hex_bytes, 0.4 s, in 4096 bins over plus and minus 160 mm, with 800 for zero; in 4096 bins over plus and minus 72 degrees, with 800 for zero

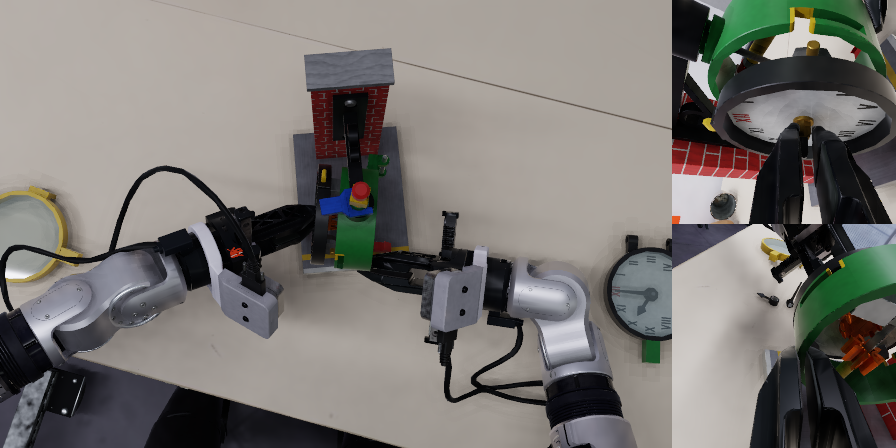R 32 769 119, -96 21 17, 7 -39 92, 5. L -26 754 163, 87 28 40, -5 87 -49, 8. Camera 848, 0 98 20, 100 0 0

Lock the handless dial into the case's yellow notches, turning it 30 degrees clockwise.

8097F981B7FD808807FFF7DE7FE7BD8007FA808FFF
